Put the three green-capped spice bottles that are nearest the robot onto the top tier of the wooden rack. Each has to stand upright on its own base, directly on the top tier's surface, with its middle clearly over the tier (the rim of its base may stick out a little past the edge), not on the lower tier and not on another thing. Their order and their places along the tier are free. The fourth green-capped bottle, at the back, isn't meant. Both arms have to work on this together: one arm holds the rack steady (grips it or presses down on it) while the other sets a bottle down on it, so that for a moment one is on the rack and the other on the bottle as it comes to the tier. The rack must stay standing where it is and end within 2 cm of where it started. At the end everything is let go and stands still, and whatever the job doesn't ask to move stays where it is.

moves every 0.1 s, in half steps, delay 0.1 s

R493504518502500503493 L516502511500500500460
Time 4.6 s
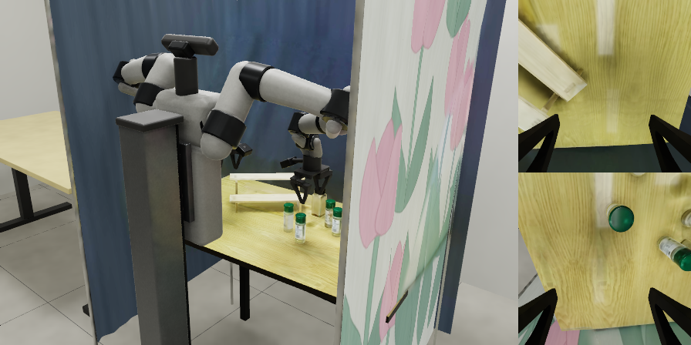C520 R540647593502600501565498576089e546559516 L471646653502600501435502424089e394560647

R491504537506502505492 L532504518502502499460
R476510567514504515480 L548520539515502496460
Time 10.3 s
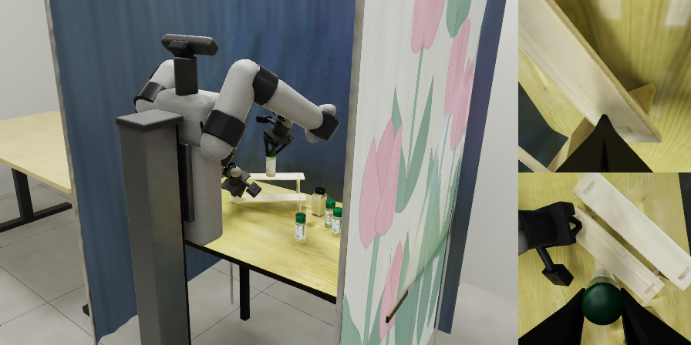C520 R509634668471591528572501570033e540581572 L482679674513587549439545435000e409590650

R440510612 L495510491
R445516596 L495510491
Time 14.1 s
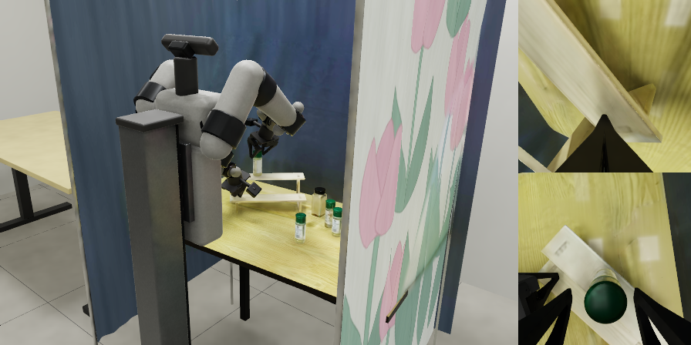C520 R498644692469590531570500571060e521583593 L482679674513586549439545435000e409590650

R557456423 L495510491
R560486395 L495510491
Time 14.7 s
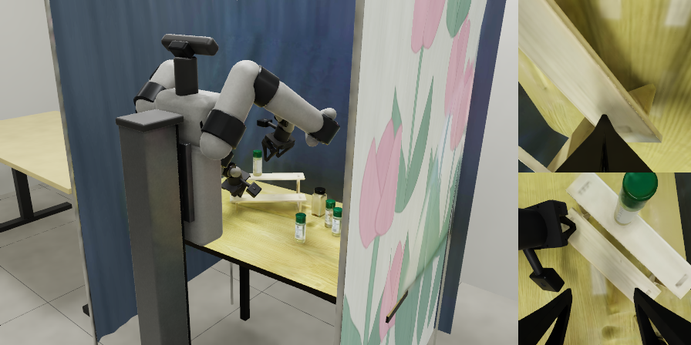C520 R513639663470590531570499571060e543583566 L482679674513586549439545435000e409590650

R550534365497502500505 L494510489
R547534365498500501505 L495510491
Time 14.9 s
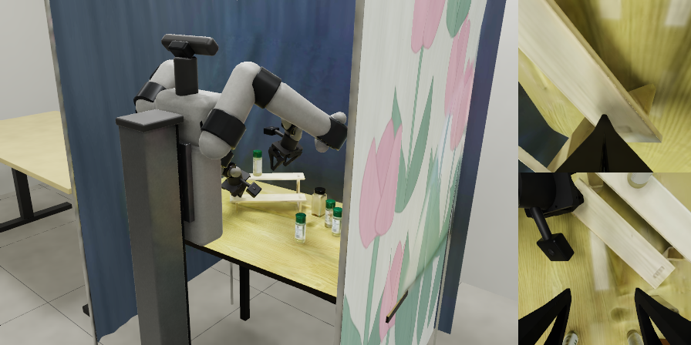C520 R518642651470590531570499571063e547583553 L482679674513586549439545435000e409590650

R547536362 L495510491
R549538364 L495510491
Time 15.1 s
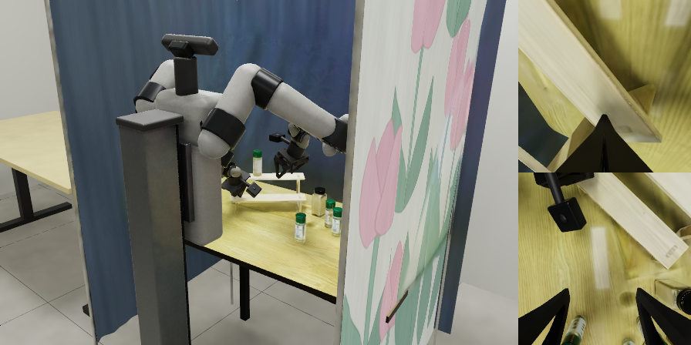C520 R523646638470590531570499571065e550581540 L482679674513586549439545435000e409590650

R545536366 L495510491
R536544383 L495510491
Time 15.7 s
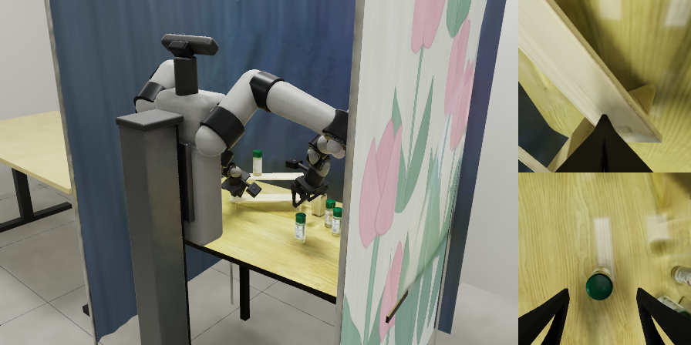C520 R534658609470591530571500570065e548571516 L482679674513586549439545435000e409590650

R499512496 L495510491
L495510491
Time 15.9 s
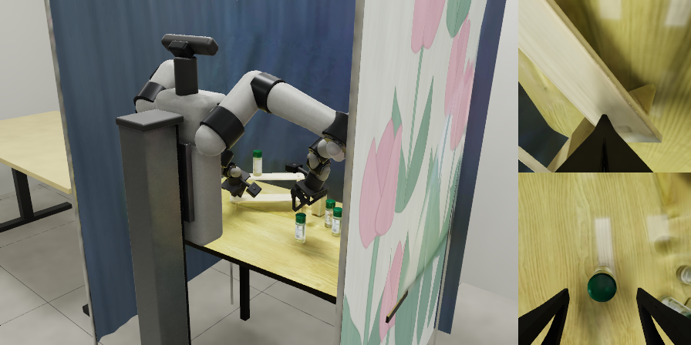C520 R534661608470591530571500571065e548573516 L482679674513586549439545435000e409590650

L495510491
L495510491
L495510491
L495510491
L495510491
L495510491
L495510491
R497514500 L495510491
R497530500 L495510491
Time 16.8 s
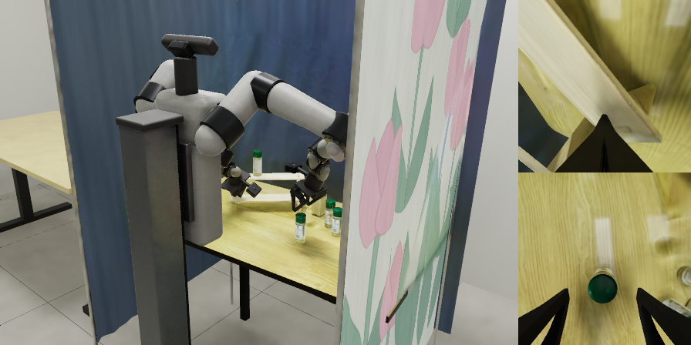C520 R533661608470591530571500571065e548573516 L482679674513586549439545435000e409590650

R499546498 L495510491
R498556497 L495510491
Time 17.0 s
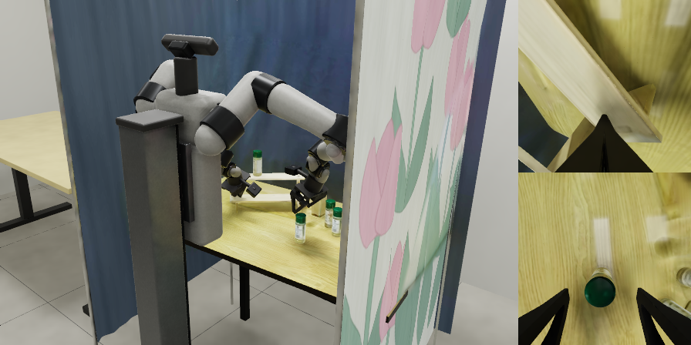C520 R534664608470591530570499571065e548575517 L482679674513586549439545435000e409590650

R496546498 L495510491
R496534498 L495510491
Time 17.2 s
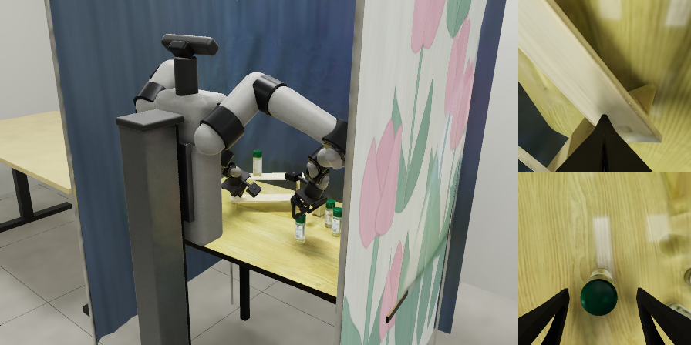C520 R534669608470591530571500571065e548578518 L482679674513586549439545435000e409590650

R497516500500500500460 L495510491
R502508499499502498460 L495510491
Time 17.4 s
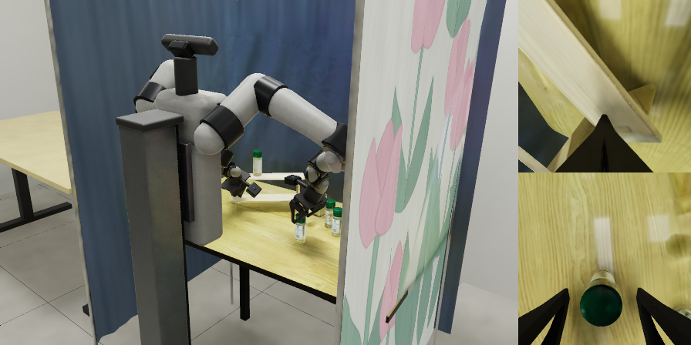C520 R533672608470591530570500571059e548580518 L482679674513586549439545435000e409590650

R500502500500502500460 L495510491
R499502498500500500468 L495510491
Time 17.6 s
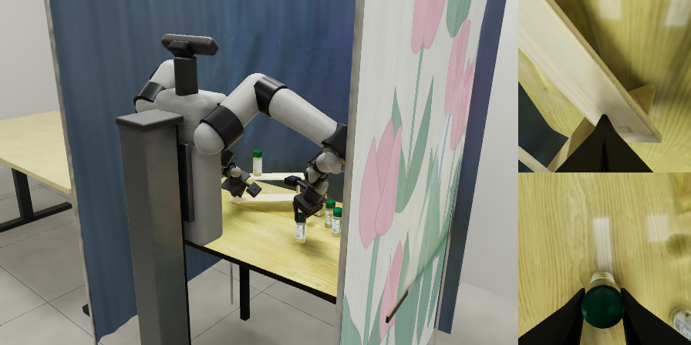C520 R533672608470591530570499571034e548581518 L482679674513586549439545435000e409590650

R499502498500500500468 L495510491
R500502497498500501468 L495510491
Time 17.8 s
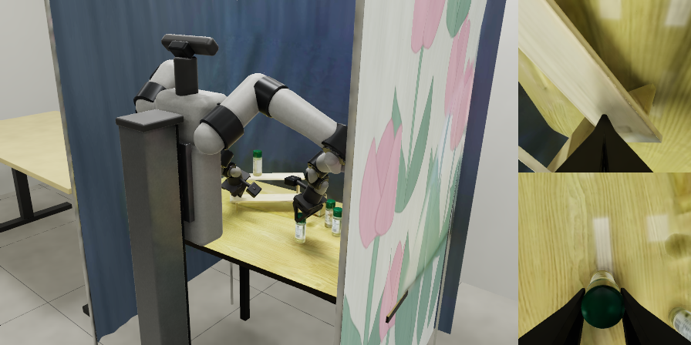C520 R533672609470591530571499571033e548581518 L482679674513586549439545435000e409590650

L495510491
L495510491
L495510491
L495510491
R499482506 L495510491
R497464512 L495510491
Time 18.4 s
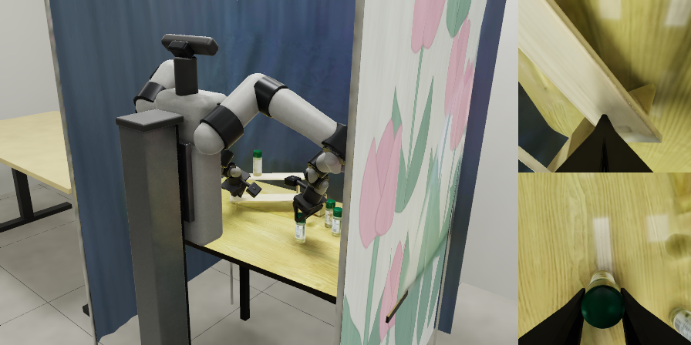C520 R533672608470591530570500571033e548581518 L482679674513586549439545435000e409590650

R490440543 L495510491
R482422575 L495510491
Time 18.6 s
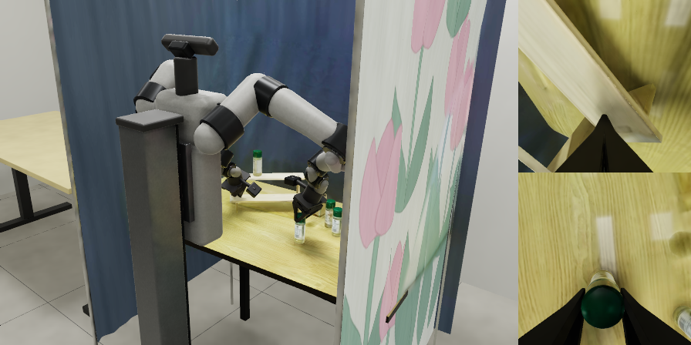C520 R533671608470591528571503570033e548580519 L482679674513586549439545435000e409590650

R474410614508498497490 L495510491
R468412629507498499490 L495510491
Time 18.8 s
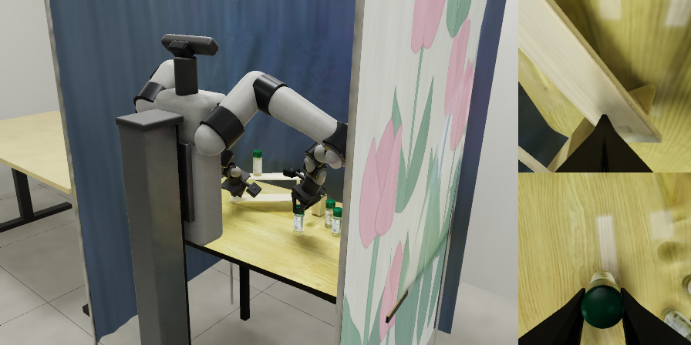C520 R532665615470592527572503570033e549581523 L482679674513586549439545435000e409590650

R463422635506496501490 L495510491
R471430636 L495510491
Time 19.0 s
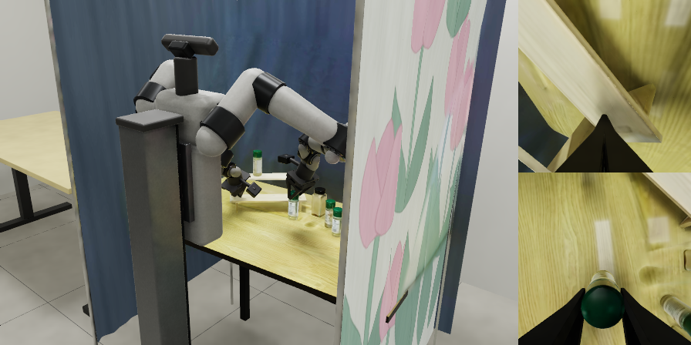C520 R527657627469591528571502570033e549583532 L482679674513586549439545435000e409590650

R470436637 L495510491
R470434640506498498490 L495510491
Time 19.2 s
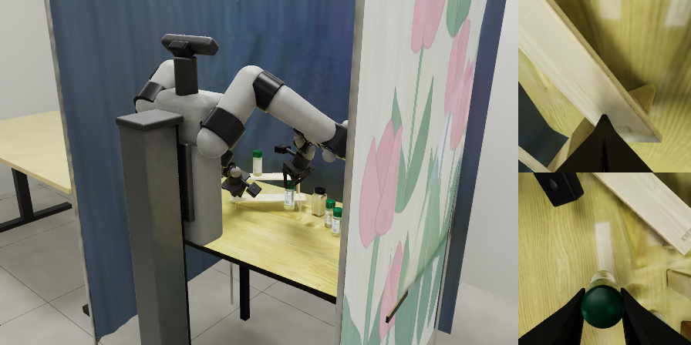C520 R525653639469591528571503570033e549585543 L482679674513586549439545435000e409590650

R467438640 L495510491
R465442641 L495510491
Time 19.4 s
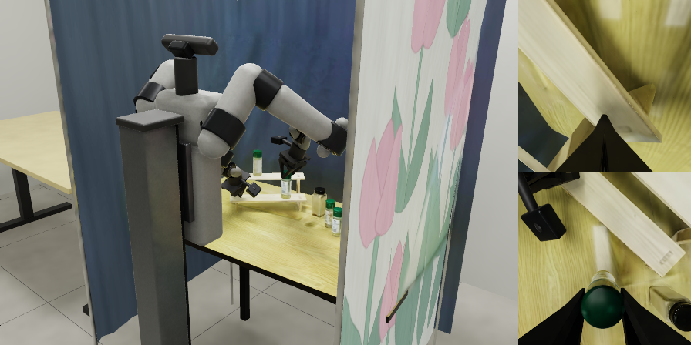C520 R523648652470591528571502570033e546586555 L482679674513586549439545435000e409590650

R462448641 L495510491
R461452642 L495510491
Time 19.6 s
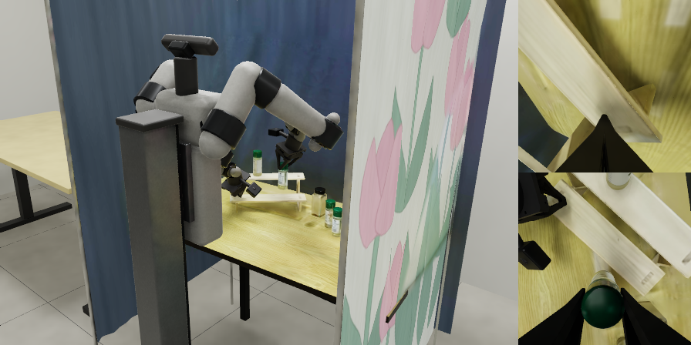C520 R520645665470591528571502570033e542585567 L482679674513586549439545435000e409590650

R461462626 L495510491
R461470613506496501490 L495510491
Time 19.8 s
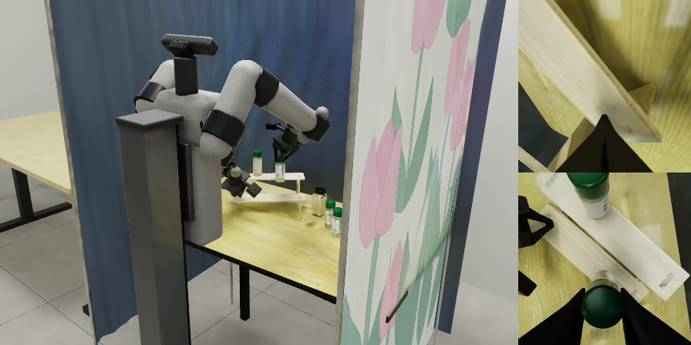C520 R518643678471591528572502570033e535583579 L482679674513586549439545435000e409590650

R470488579 L495510491
R479502552 L495510491
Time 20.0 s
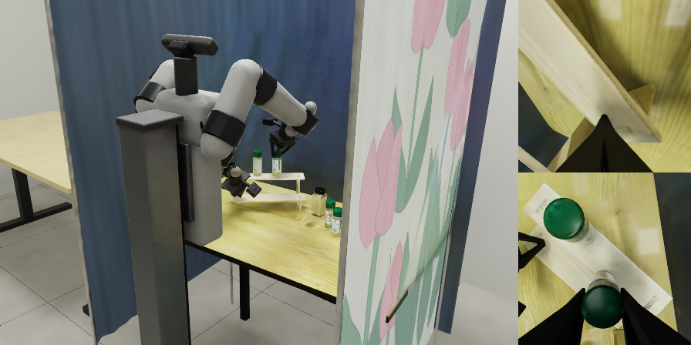C520 R516642686470591528571501570033e529581586 L482679674513586549439545435000e409590650

R482498526 L495510491
R497494512 L495510491
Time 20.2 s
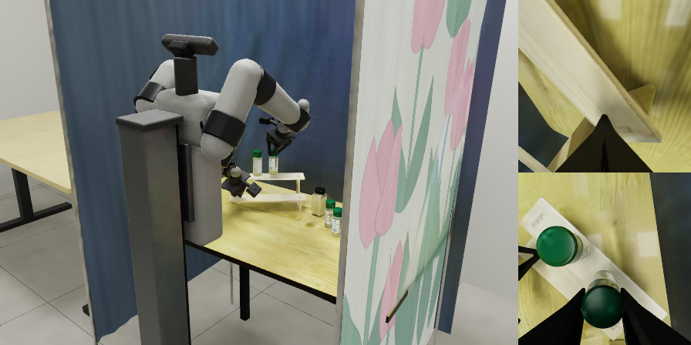C520 R513642692470591529570501571033e524580591 L482679674513586549439545435000e409590650

R499488506 L495510491
R502488506 L495510491
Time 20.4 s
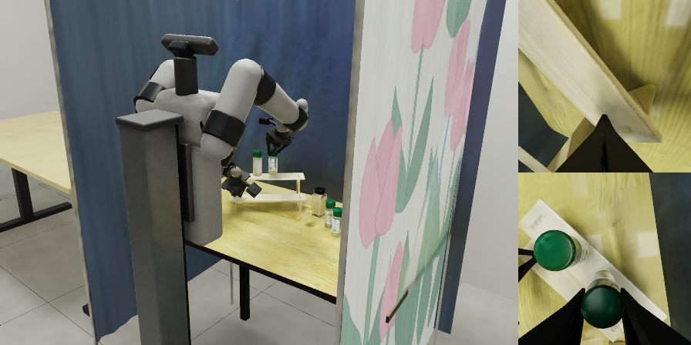C520 R513642692470591529570501571033e523580592 L482679674513586549439545435000e409590650

R501490504 L495510491
R499490506 L495510491
R501492504 L495510491
R501494504 L495510491
L495510491
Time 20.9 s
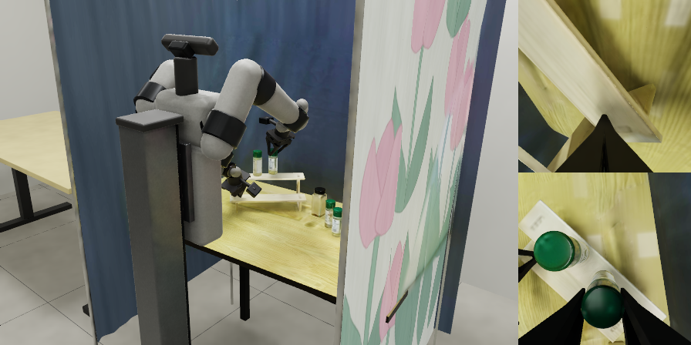C520 R513642693469591529570501571033e523580592 L482679674513586549439545435000e409590650

L495510491
L495510491
R500504500 L495510491
R500510500 L495510491
R500514500 L495510491
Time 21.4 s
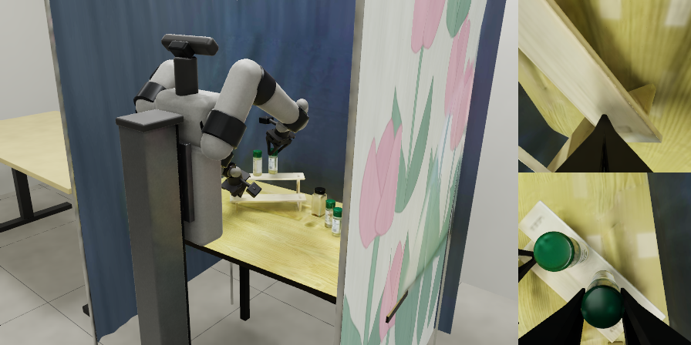C520 R513642693470591530570500571033e523580592 L482679674513586549439545435000e409590650

R502516499 L495510491
R504516499 L495510491
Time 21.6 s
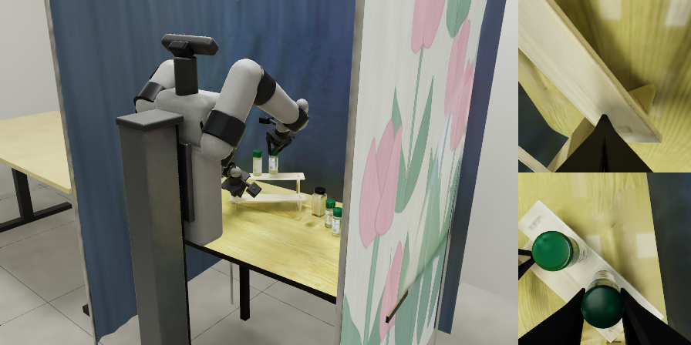C520 R513642693470591530570500571033e523580592 L482679674513586549439545435000e409590650

R502516499 L495510491
R500516500 L495510491
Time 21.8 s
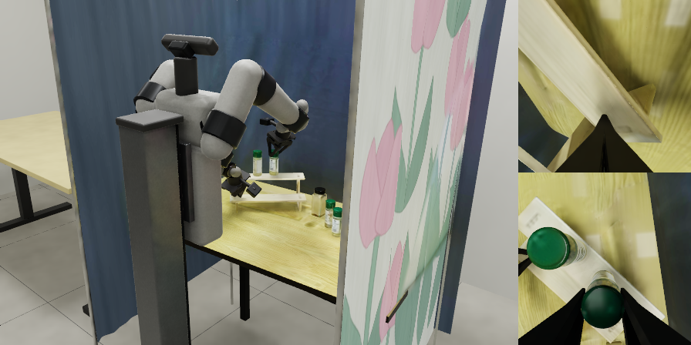C520 R514643693470591530570500571033e523581592 L482679674513586549439545435000e409590650

R498514501 L495510491
R498512501 L495510491
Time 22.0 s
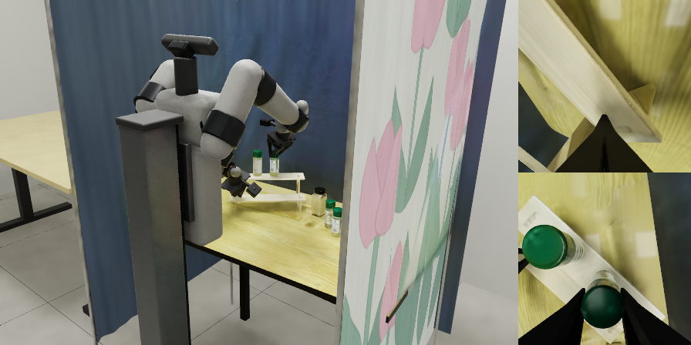C520 R514644693470591530570499571033e523581592 L482679674513586549439545435000e409590650

R499510498 L495510491
R500510497 L495510491
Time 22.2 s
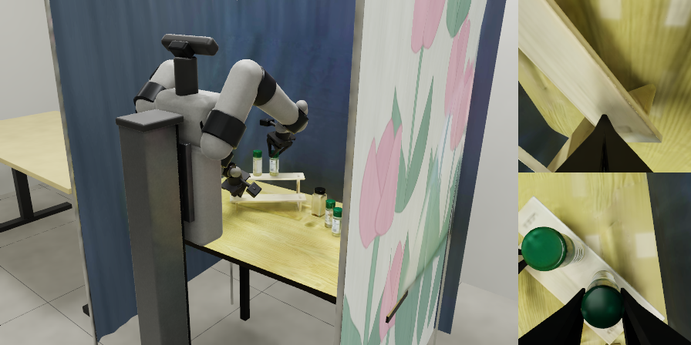C520 R514644693470591530570499571033e523581592 L482679674513586549439545435000e409590650

R500510497 L495510491
R500510497 L495510491
R500510497 L495510491
R500510497 L495510491
R499510496 L495510491
R499510496497502500528 L495510491
R500508497497502500528 L495510491
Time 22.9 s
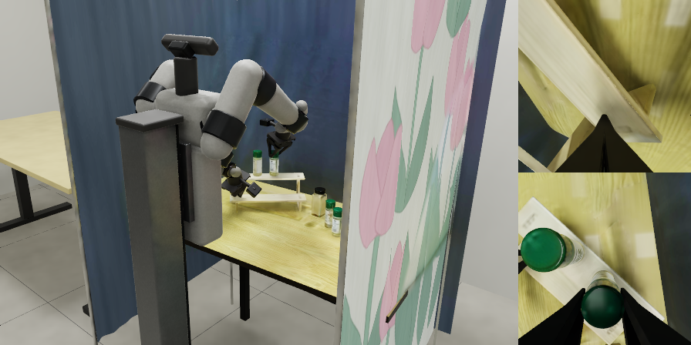C520 R514644693470590531570499571034e523581592 L482679674513586549439545435000e409590650

R500504497500500500526 L494510489
R502498496500500500507 L495510491
